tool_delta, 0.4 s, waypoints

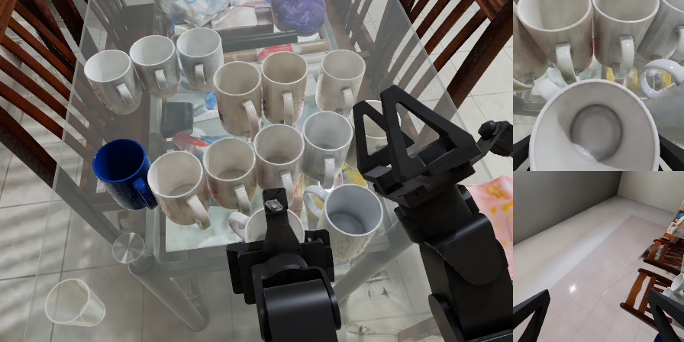R 113 285 247, -49 -49 71, 1 82 57, 100. L 14 500 188, -10 71 70, 99 -1 15, 82. Camera 578, -2 85 52, 100 2 0

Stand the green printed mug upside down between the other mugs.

R500500500500500500499 L494498503501499500459
